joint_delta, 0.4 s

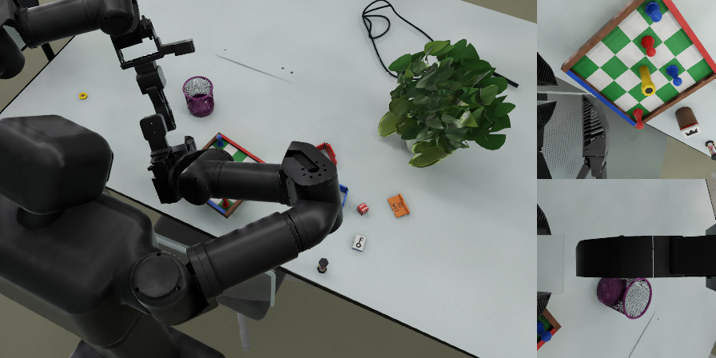R joints 82 -141 -66 -139 -104 9 -63, 383 34 188, 67 43 -60, 62 -77 16, 47. L joints -100 32 -88 -81 87 86 -43, 406 64 223, -37 -49 -79, -67 -44 59, 13. Camera -166 -492 1236, 46 23 -86, 44 -90 0

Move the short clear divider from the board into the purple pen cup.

R503504507496519500503493 L474490434498561454531501
